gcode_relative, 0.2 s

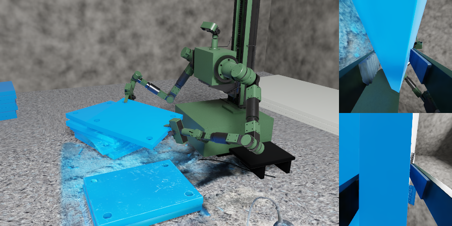R 528 -340 269, 41 81 -42, 19 37 91, 52. L 352 78 209, 29 -93 -24, 27 -16 95, 49. Camera 938 1742 965, -32 -88 -34, -94 34 0

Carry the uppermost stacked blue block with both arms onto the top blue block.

T1 G91 G1 X0.0 Y-1.1 Z0.2 A-0.4 B-0.8 C0.3 S12.3
T2 G91 G1 X-0.9 Y-0.7 Z-3.1 A0.0 B0.0 C0.0 S11.1
